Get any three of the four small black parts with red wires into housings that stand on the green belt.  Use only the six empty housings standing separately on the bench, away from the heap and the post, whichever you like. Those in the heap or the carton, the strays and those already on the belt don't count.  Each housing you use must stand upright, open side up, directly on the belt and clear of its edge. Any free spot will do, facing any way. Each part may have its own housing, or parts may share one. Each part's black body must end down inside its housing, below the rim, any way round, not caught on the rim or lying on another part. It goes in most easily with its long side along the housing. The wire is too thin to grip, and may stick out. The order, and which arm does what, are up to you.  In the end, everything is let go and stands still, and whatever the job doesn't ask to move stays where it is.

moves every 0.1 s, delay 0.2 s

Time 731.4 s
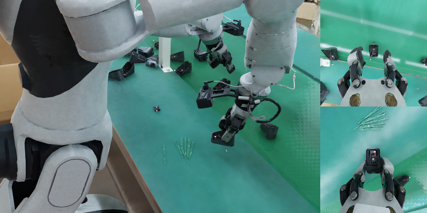C532 R545659460467594510529500596037e544538409 L559652553540587530560500420056e456605543

R536501495500520500490
R535501496500520500490
R535501495500520500490
R535501496500520500490
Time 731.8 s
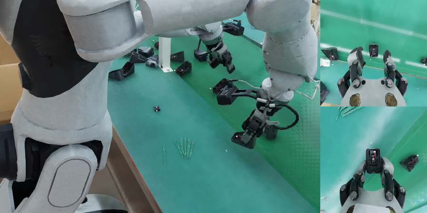C532 R560659458471594519556500583037e545541405 L559652553540587530560500420056e456605543

R536500496500520500490e501507503
R536500496500520500490e501507504
R536501494499520500490
R534503495499520500490
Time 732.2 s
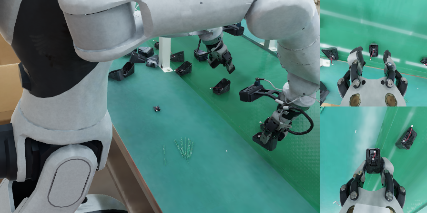C532 R574659457478594527578500563037e545545403 L559652553540587530560500420056e456605543

R533503496500519500490
R529506497500519500490
R527509498500519500490
R522518499500519500490
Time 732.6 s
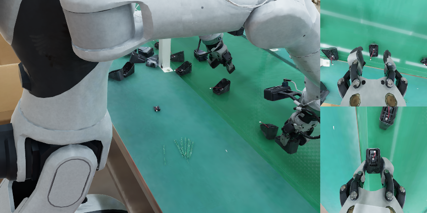C532 R589660455487594532593501537037e545549404 L559652553540587530560500420056e456605543

R520525499500520500490
R508522500500511500490
R501515501
R499509503
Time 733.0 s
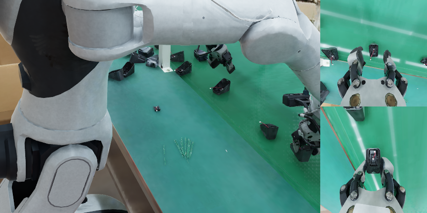C532 R598667454496594534599500511037e545557406 L559652553540587530560500420056e456605543

R499506502
R499503502500500501520
R500501502500500501520
R500500502501500500517
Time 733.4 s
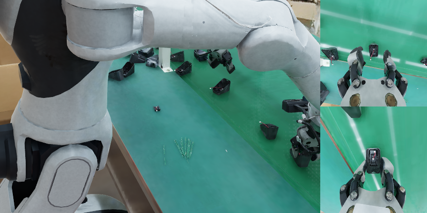C532 R598670454496594534600500510038e545561407 L559652553540587530560500420056e456605543

R499500502
hold
hold
hold
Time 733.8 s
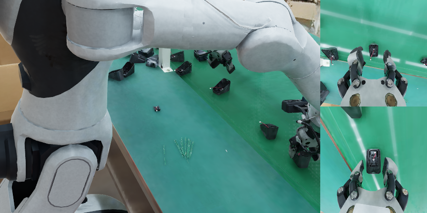C532 R598671454496594534599501510056e545561407 L559652553540587530560500420056e456605543

R500483501
R500467501
R503458501
R502458500
R501475500
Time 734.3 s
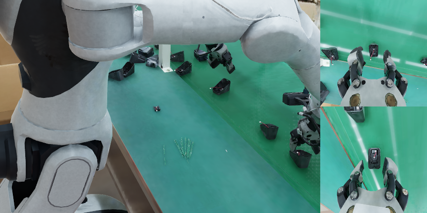C532 R597663454496594534599501510056e545555405 L559652553540587530560500420056e456605543

R501491501e500497494
Re500503496
R498501500
hold
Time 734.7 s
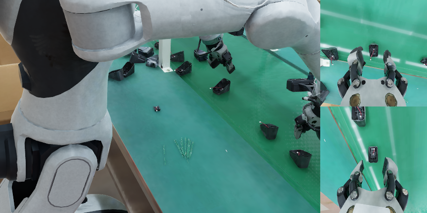C532 R598654454497594534600500510056e545548402 L559652553540587530560500420056e456605543

hold
hold
hold
hold
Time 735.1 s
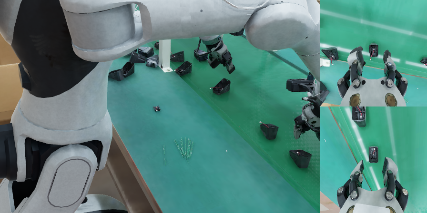C532 R598654454496594535600500510056e545548401 L559652553540587530560500420056e456605543

hold
hold
hold
hold
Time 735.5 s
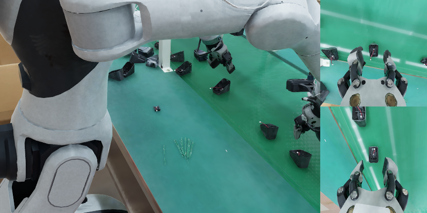C532 R598654454496594535600500510056e545548401 L559652553540587530560500420056e456605543

hold
hold
hold
hold
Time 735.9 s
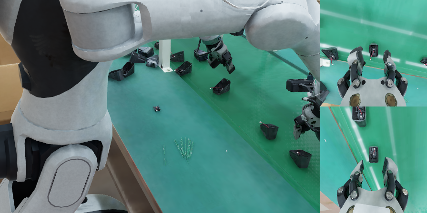C532 R598654454496594535600500510056e545548401 L559652553540587530560500420056e456605543

hold
hold
hold
hold
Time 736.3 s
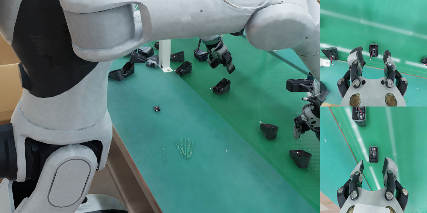C532 R598654454496594535600500510056e545548401 L559652553540587530560500420056e456605543

done
